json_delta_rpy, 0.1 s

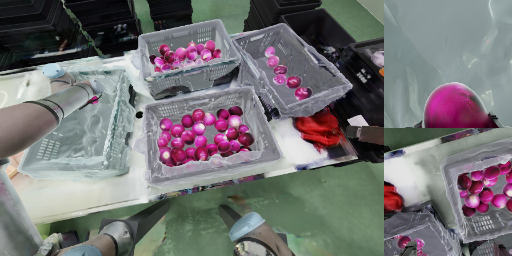R 374 -365 558, 47 3 -88, 1 100 4, 88. L 730 725 65, 15 18 -97, -76 65 0, 74. Camera 256 -14 835, 36 5 -93, 7 -100 -3

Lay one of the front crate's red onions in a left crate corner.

{"left": {"grip": 0.44}}
